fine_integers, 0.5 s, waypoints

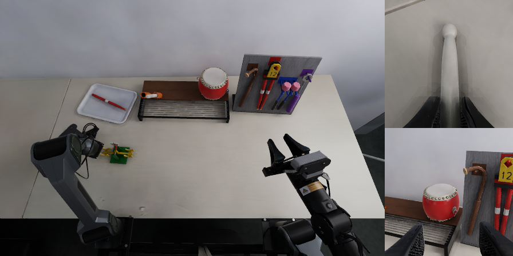R 230 -232 313, 94 30 -14, 31 -95 0, 44. L 368 543 12, 44 68 -59, 83 -55 -1, 14. Camera 0 0 850, 45 3 -89, 2 -100 -2
23012,-23238,31347,-21992,-3410,-19141,4386,36833,54295,1172,-21783,-11630,-10972,1411

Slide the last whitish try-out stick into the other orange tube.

23017,-23241,31356,-22078,-3401,-19071,4375,37324,54325,4148,-21713,-11723,-11105,0
